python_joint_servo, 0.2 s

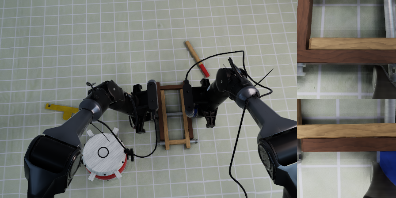R joints 17 117 -81 21 54 -87, 372 -124 15, -3 25 -97, 100 2 -3, 20. L joints -23 122 -80 -46 44 97, 369 12 15, 2 -57 -82, -100 -3 0, 22. Camera -5 42 1074, 37 -2 -93, -4 -100 0
right.servo_j([0.292, 2.048, -1.409, 0.362, 0.944, -1.510])
right.gripper.move(0.020)
left.servo_j([-0.408, 2.127, -1.389, -0.804, 0.773, 1.694])
left.gripper.move(0.022)

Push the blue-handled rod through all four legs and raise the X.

right.servo_j([0.296, 2.026, -1.409, 0.357, 0.939, -1.502])
right.gripper.move(0.000)
left.servo_j([-0.337, 2.151, -1.481, -0.758, 0.864, 1.682])
